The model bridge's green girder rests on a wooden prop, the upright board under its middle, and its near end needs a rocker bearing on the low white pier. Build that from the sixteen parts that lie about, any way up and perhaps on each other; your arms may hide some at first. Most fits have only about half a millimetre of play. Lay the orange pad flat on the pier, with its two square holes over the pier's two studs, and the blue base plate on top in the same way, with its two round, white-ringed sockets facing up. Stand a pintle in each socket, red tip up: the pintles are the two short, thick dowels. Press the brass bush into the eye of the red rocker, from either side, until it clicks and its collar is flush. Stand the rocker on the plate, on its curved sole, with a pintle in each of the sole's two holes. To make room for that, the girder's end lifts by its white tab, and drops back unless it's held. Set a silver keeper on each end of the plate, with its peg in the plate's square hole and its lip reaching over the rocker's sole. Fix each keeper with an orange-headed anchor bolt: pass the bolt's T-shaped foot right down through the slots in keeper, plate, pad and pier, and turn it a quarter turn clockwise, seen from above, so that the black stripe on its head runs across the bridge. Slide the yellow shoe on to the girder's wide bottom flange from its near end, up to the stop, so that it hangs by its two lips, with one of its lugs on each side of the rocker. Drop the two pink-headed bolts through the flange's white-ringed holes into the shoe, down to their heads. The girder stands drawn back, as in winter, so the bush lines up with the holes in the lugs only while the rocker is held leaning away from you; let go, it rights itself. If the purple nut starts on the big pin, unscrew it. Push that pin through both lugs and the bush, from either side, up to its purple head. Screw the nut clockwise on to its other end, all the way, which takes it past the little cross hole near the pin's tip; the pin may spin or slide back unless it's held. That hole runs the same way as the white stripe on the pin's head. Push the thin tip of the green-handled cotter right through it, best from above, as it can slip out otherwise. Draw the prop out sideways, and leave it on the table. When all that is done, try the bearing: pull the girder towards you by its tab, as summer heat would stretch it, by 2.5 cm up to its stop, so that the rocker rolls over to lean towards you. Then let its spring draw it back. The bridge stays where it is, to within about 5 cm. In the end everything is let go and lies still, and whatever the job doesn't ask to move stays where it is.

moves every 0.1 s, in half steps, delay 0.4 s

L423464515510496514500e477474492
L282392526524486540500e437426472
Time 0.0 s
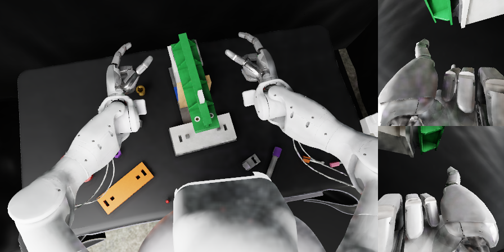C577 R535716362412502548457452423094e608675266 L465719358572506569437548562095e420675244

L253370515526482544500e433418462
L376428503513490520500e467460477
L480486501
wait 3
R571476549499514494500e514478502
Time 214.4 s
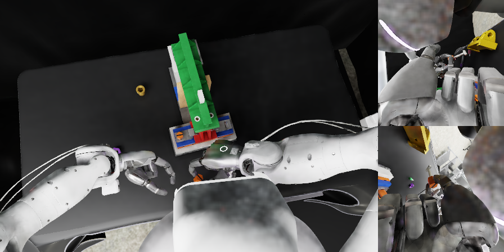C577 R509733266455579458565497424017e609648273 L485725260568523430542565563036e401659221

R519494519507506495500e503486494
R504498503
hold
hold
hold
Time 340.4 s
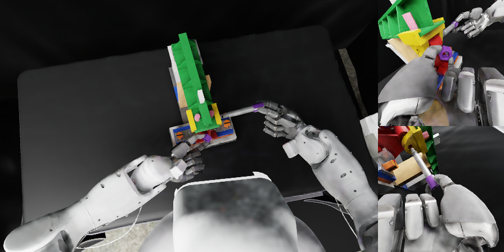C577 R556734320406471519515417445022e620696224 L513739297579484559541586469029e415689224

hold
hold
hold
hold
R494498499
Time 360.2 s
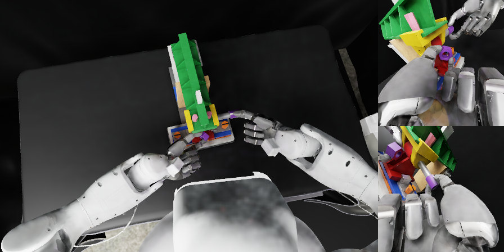C577 R537734315405495531502400492021e628680237 L511739298579483559540586470029e415688224

R492500499
R492500499
R494500499
R496500499
R494500499
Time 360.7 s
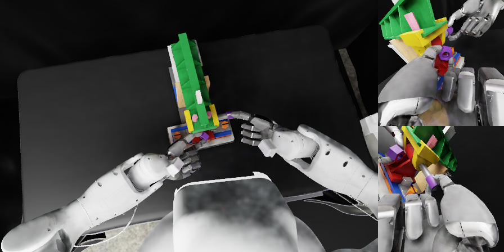C577 R535734315405495531502400492021e628680238 L511739298579483559540586470029e415688224

R492500499
R494500499
R496500499514500502500
R496500499526500504500
R494500497502500500500
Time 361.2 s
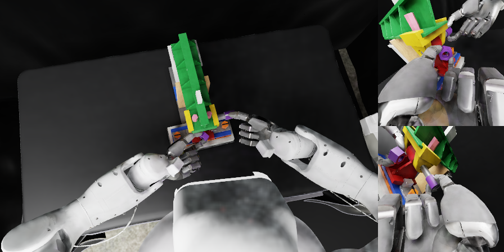C577 R533734314405495531502400492021e627681238 L511739298579483559540586470029e415688224

R494500497478500497500
R496500499486500496500
hold
hold
hold
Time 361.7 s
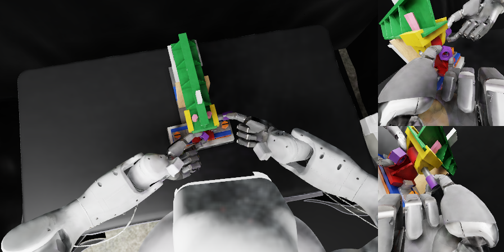C577 R532734314405493531503401488021e626683238 L511739298579483559540586470029e415688224

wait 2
R496500499
R492500499
R492500499
R492500499
R494500499
R496500499488500498500
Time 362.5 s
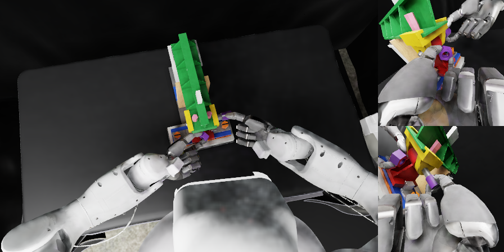C577 R531734314405495531502400491021e626682238 L511739298579483559540586470029e415688224

R496500499477500494500
R496500499496500499500
R496500499519500505500
R492500497516500504500
R492500497
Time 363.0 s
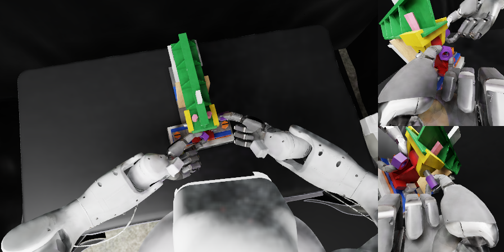C577 R529734313405499532501400497021e625683239 L511739298579483559540586470029e415688224

R496500497
hold
hold
hold
R496500499492500499500
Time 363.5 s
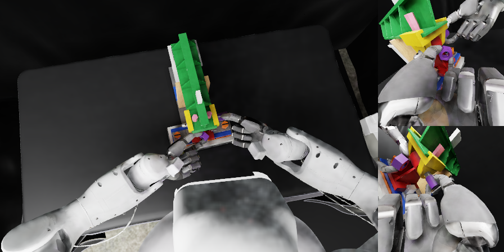C577 R528734313405495531502400491021e625684239 L511739298579483559540586470029e415688224

R494500499484500496500
R492498499483500495500
R492498499484500496500
R494500499488500498500
R494500499
R494500499
R492500499
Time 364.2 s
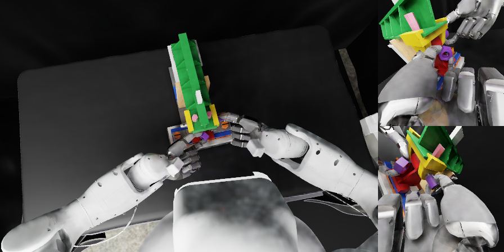C577 R526734313405501532499400501021e624683241 L511739298579483559540586470029e415688224

R494500499e500492510
Re502490510
hold
hold
hold
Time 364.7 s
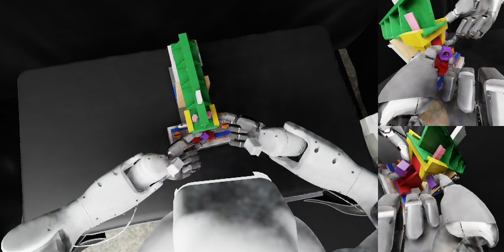C577 R525734313405503532499400505021e624683242 L511739298579483559540586470029e415688224

L495500495
L489500492
L489500492
L491500493
L493500493
L493500493
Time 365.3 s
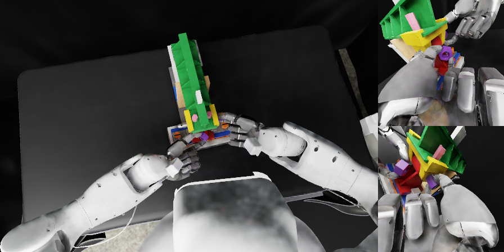C577 R525734313405503532499400505021e624682243 L511739298579483559540586470029e414687223

L493500493
L495500495
L495500495
L495498495
L495498495
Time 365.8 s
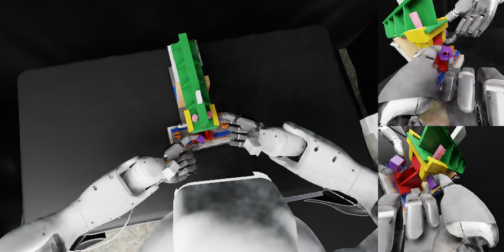C577 R525734313405503532499400505021e624682243 L508739296579484559540587470029e412686222

L495500495
L495500495
L497500495
L497500495
L495498493
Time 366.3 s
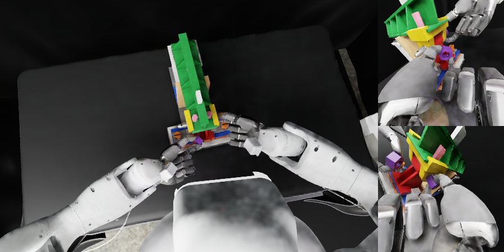C577 R525734313405503532499400505021e624682243 L507739295579484559540587470029e411685220

L495498493
L497500495
hold
hold
hold
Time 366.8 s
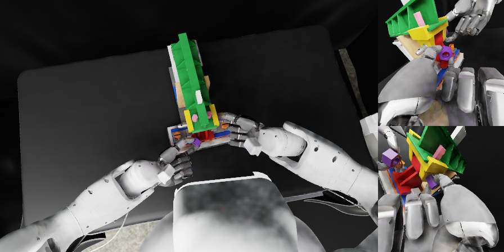C577 R525734313405503532499400505021e624682243 L505739294579484559540586470029e410684219

hold
L502500500e502500502
L510498498503506494500e502496512
L519498495507510491500e504492525
L524496491510514489500e507488533
L524496487510518487500e508484542
L519496485512522488500e509478548
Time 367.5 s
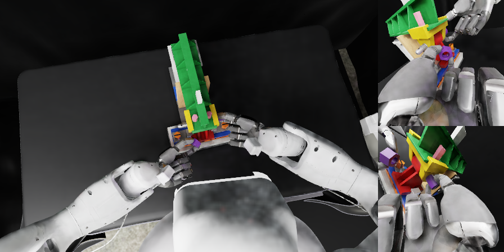C577 R525734313405503532499400505021e624682243 L505739293580483558541586470029e410684220

L509496481514526490500e511470550
L496496483516526490500e512464552
L482494485517526493500e512458552
L468492487515526494500e513454548
L455492491515526496500e511452544
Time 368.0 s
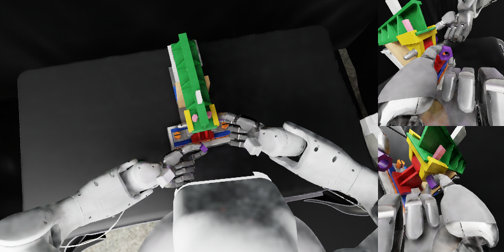C577 R525734313405503532499400505021e624682243 L510739289585470544545584471029e412680228

L448490494514524500500e512452538
L448486498512522502500e509454532
L451484501510518502500e509460524
L461486502508512501500e506468517
L477492503504506501500e505482509
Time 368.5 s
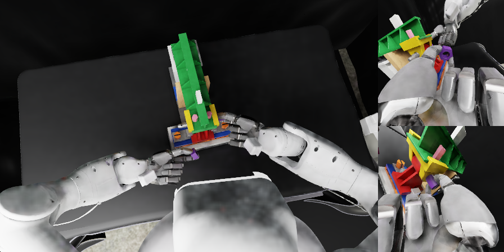C577 R525734313405503532499400505021e624682243 L502738284591460514542586471029e415668242

L492496501e501492504
hold
hold
hold
hold
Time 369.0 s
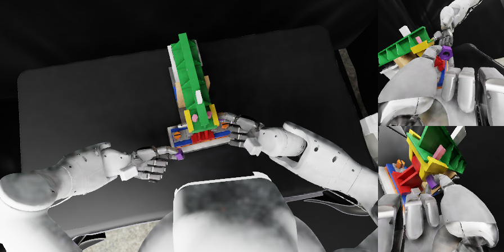C577 R525734313405503532499400505021e624682243 L492735284592460500538588472029e417660248

L499504506499502504500e509494509
L493510521498506512500e528478531
L482512542501510522500e549460552
L470506562503512533500e566442561
L462492575509512536500e572434556
L465478574511510532500e566442542
L476480551509506522500e543462523
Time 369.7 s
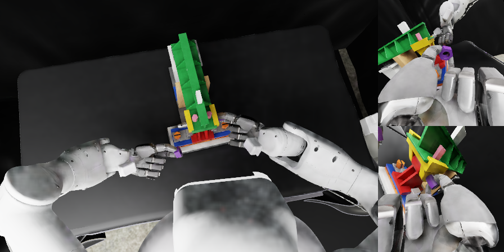C577 R525734313405503532499400505021e624682243 L490737287594467498531590471029e421656252

L491490521505504509500e517486509
hold
hold
hold
hold
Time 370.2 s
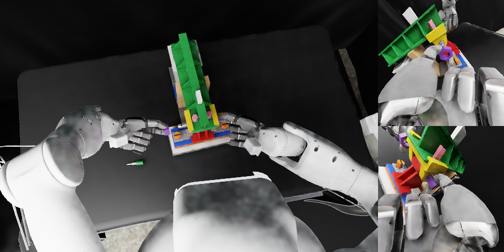C577 R525734313405503532499400505021e624682243 L482734303599492490506597475029e435643263

L504502501
L510502502
L510500502
L508500503
L508500503
L508500503
L508500503
L508502501
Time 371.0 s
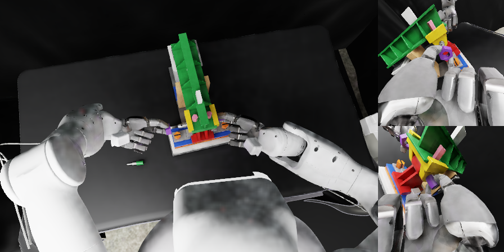C577 R525734313405503532499400505021e624682243 L484734303599492489505597476029e436643263

L508502501
L506500503
L506500503
L508500503
L508500503
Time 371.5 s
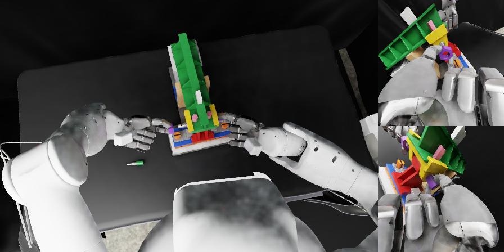C577 R525734313405503532499400505021e624682243 L486734304599493489505597476029e437643264

L506502501
L506502501
hold
hold
hold
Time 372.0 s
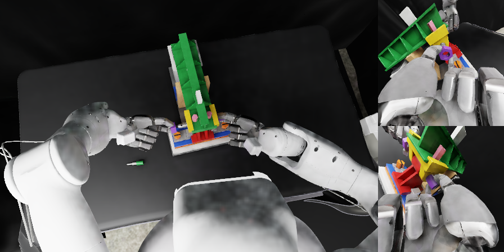C577 R525734313405503532499400505021e624682243 L487734304599492489505597476029e438643264

hold
L504500503500498498500
L508500503
L506500501
L504500501
L504500501
L504500503
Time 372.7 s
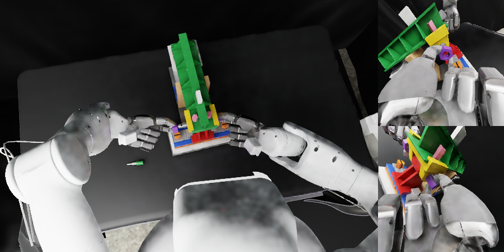C577 R525734313405503532499400505021e624682243 L489734304599492489505597476029e438643264

L504500503
L504500501
L508500501
L510500502
L508500501
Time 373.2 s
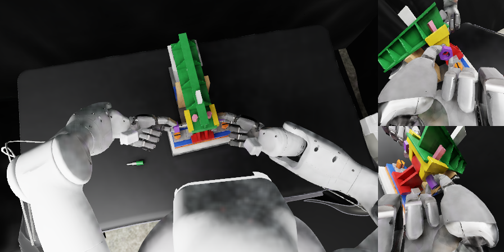C577 R525734313405503532499400505021e624682243 L490734305599492490506597476029e439643264

L508500503
L506500501e515500506
L504500501e515500506
L506500501
L508500501
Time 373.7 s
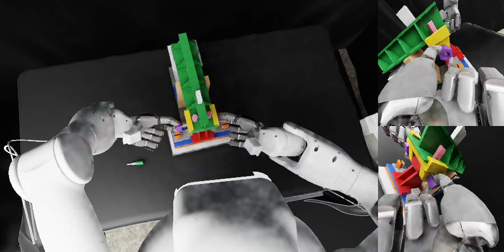C577 R525734313405503532499400505021e624682243 L492734305599492490506597476029e440643265

L508500501
L506500501
L504500501
L506500501
L506500503
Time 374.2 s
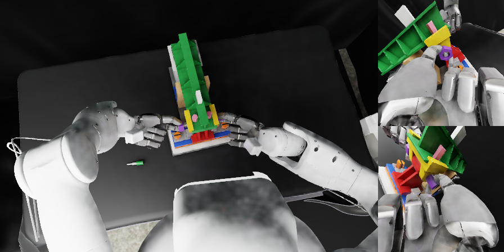C577 R525734313405503532499400505021e624682243 L493734305599492490506597476029e442643266

L506500503
L508502501
L506500501
hold
hold
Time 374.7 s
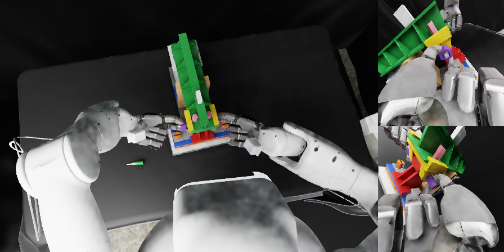C577 R525734313405503532499400505021e624682243 L495734306599492490506597476029e443643266

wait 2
L502500500516502502500
L502502500534504505500
L502500500537504508500
L502500498535504509500
L502500498535504509500
L502500500537504508500
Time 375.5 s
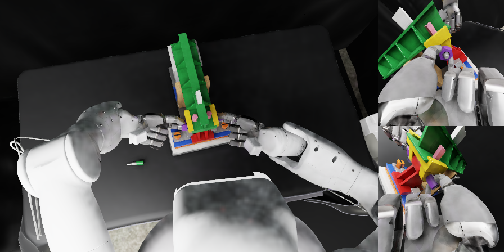C577 R525734313405503532499400505021e624682243 L495734306599494488504599485029e444642266

L502500500537506510500
L502500498537504510500
L502502498535504509500
L502502498535506509500e479498493
L502502498537504510500e467502489
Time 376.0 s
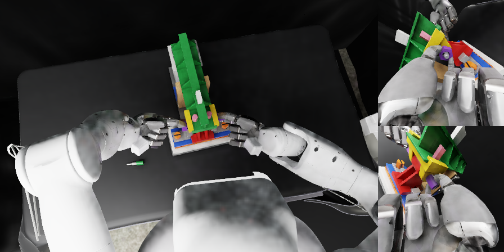C577 R525734313405503532499400505021e624682243 L496735306599507484496598520029e445637266

L500502498535502509500
L500502498535504511500
L500502498535504511500e473508490
L500502498535504511500e462514486
L498504498535502511500
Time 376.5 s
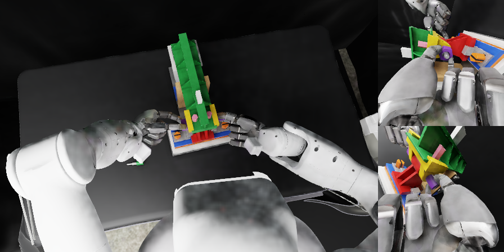C577 R525734313405503532499400505021e624682243 L496735306597522486489584553029e442636265

L500504498535504511500
L500504498535504511500
L498504498534502513500e449534474
L498504498534500513500
L498504498535500511500
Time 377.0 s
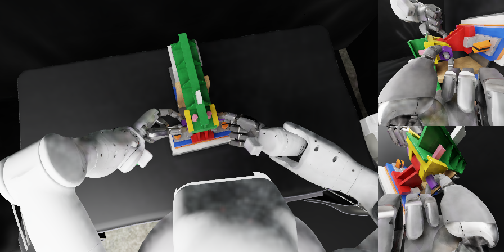C577 R525734313405503532499400505021e624682243 L496735307593536493483560579029e436639262

L500504498535502511500e469538477
L500504498535500511500
L498504498535500511500
L500504498532500513500
L500504500532500513500
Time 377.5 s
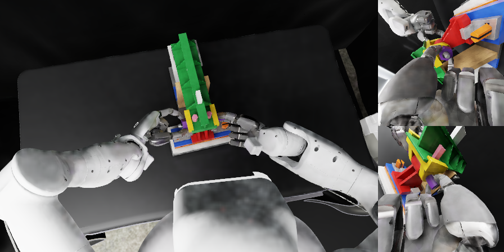C577 R525734313405503532499400505021e624682243 L496735307588547506480526594029e426647257

L500504500535500511500e461564450
L500504498535500511500
L496506499538498514500e451608399
L496508499542498516500e470604404
L496510497544498517500e487598413
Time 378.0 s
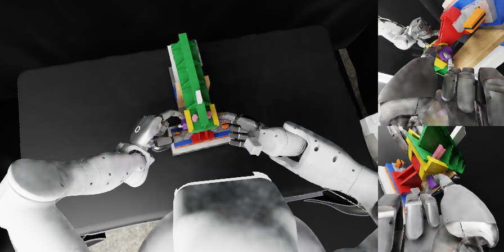C577 R525734313405503532499400505021e624682243 L496735307583552522479492597029e421657251

L496508497542498516500e502588421
L497510495536496514500
L499508496535496511500
L501506496535498511500
L501508496533498509500
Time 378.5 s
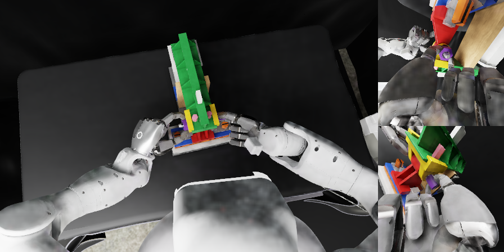C577 R525734313405503532499400505021e624682243 L496735307578550538481461590029e413677234

L502506498517498505500
L503508494
hold
hold
hold
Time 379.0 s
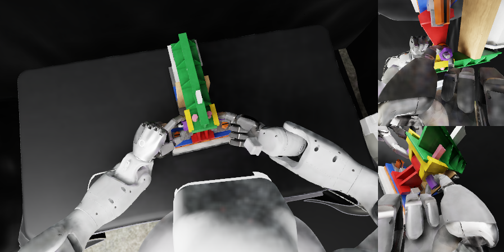C577 R525734313405503532499400505021e624682243 L496735308571541557486429569029e419696217

L500502500498500502517
L500502500498500502517
L500502498500502500508
hold
hold
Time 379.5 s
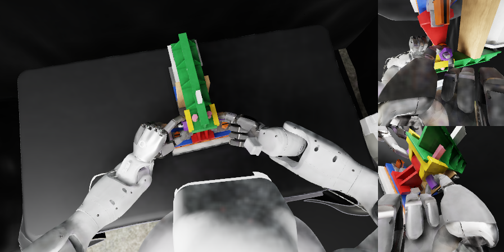C577 R525734313405503532499400505021e624682243 L496735307571541558486428568031e420697216

hold
hold
L498498502485498494500
L493496503470496487500
L494498501465498489500
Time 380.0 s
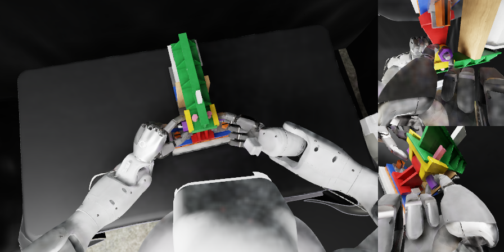C577 R525734313405503532499400505021e624682243 L496735307571541557486429569040e420697216

L498500500465502491500e491496482
L498502500467502491500e493498483
L499504496465502491500
L498500498465500491500
L498500500465500491500
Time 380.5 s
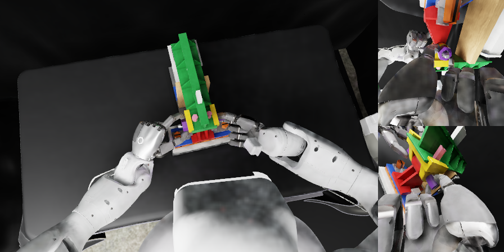C577 R525734313405503532499400505021e624682243 L496735308574547549480446582040e417695215

L498500500465502491500
L498500500467500491500
L500500500465500491500
L500500500465500491500
L498498500467500491500
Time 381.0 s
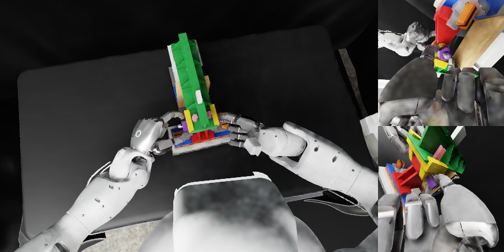C577 R525734313405503532499400505021e624682243 L496735307579553530478479595040e415692213

L498500500465500491500
L500500500465500491500
L500498500465500489500e495486519
L500498500465500489500e495486519
L498498502467500491500
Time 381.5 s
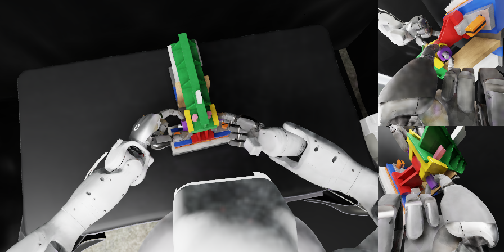C577 R525734313405503532499400505021e624682243 L496735307584553512477513596040e413690215

L500500500467500491500
L502500500465500491500
L500498500465500491500
L500496500465500489500
L502498500465498489500
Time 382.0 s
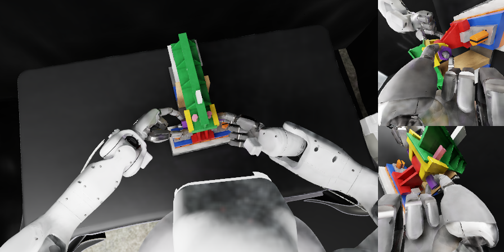C577 R525734313405503532499400505021e624682243 L495735306589546495480546586040e412687219

L502498500467498491500
L500498500467500491500e501482531
L500498502465500491500e501476535
L499496504465498491500
L506496503465498491500
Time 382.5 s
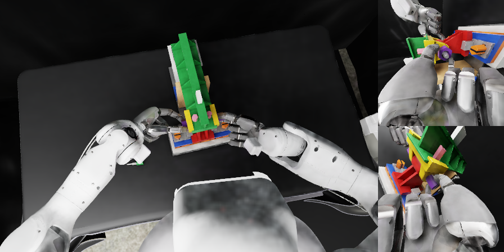C577 R525734313405503532499400505021e624682243 L496735306592534483485574565040e414687224

L506498501465500491500e507480535
L504498501467500489500e503460545
L501494504483498493481
L501494506498500500481
L502500502500500500494
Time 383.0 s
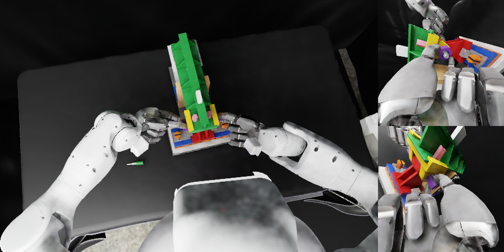C577 R525734313405503532499400505021e624682243 L496735306595518475492593536040e416684231

hold
hold
hold
L500498502516500502506
L500500502531500507500
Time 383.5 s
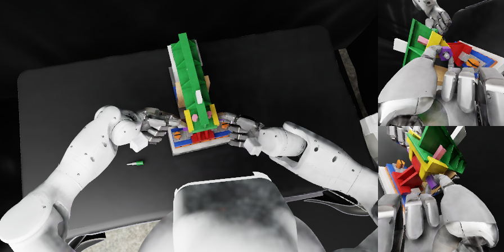C577 R525734313405503532499400505021e624682243 L496735306595512473495597526030e416680235

L500500500535498509500
L500500500535498507500e481476493
L500500500535500507500e483474495
L500498502535500509500
L500500500535500507500
L500500500535500507500
L500500500533500507500
